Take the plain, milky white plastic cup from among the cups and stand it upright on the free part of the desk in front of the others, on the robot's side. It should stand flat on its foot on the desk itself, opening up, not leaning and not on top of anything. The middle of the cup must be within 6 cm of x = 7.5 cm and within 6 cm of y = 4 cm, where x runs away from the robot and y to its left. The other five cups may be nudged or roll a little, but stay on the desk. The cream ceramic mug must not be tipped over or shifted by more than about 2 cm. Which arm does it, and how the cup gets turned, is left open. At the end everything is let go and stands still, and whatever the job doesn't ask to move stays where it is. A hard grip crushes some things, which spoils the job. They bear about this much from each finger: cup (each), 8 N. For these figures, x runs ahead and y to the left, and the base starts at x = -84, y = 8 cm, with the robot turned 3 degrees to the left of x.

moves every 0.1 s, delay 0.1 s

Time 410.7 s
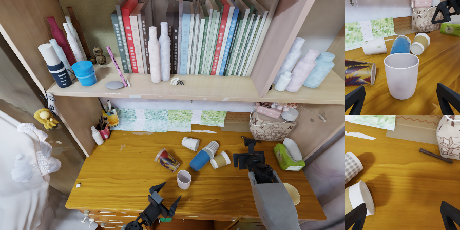C546 R595688358510562578599486499089e584655206 L507694318566509574575500433088e447650178 E500547

hold
hold
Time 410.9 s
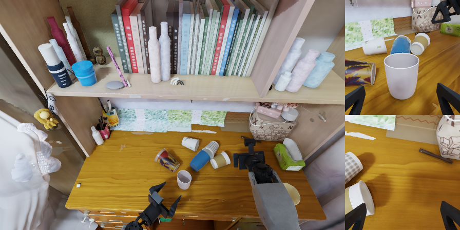C546 R595688358510562578599486499089e584655206 L507694318566509574575500433088e447650178 E500547

hold
hold
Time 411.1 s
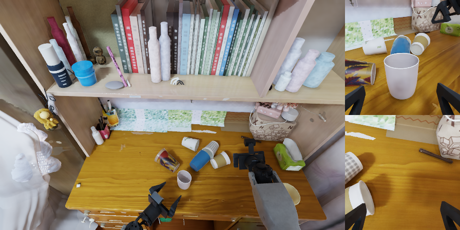C546 R595688358510562578599486499089e584655206 L507694318566509574575500433088e447650178 E500547

done
